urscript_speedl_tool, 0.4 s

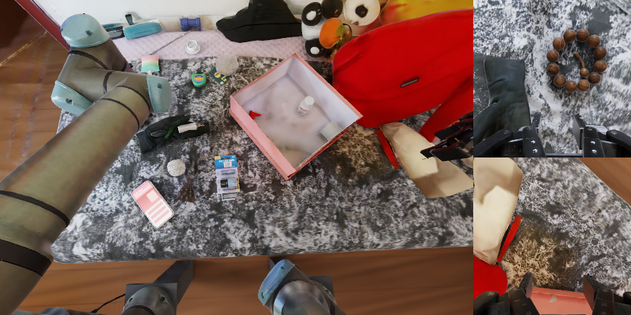R 475 422 148, 3 100 -1, -72 2 -69, 61. L -310 626 348, -1 100 0, -32 0 95, 40. Camera 713, 2 97 26, 100 -2 0

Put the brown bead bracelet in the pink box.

speedl(in_tool([0.000, 0.000, 0.000, 0.00, 0.00, 0.00]), a=5) # right
rq_move(75) # right
speedl(in_tool([0.110, -0.010, 0.044, 0.00, -0.01, -0.09]), a=5) # left
rq_move(139) # left
